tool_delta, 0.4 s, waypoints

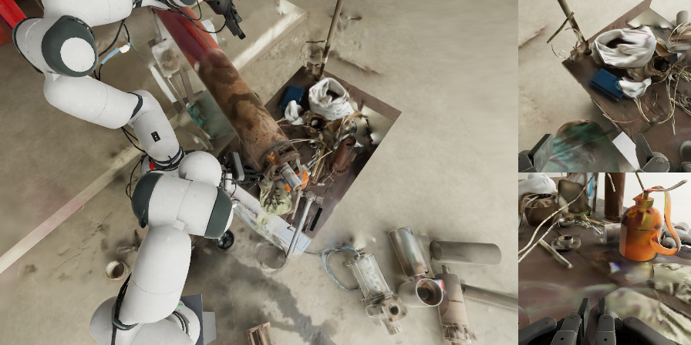R 8 1119 541, 86 45 24, 26 0 -96, 15. L -65 731 956, 49 87 8, 16 0 -99, 89. Camera 1137, 0 90 44, 100 0 0

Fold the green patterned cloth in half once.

R508500495499500500485 L500500500500500500501
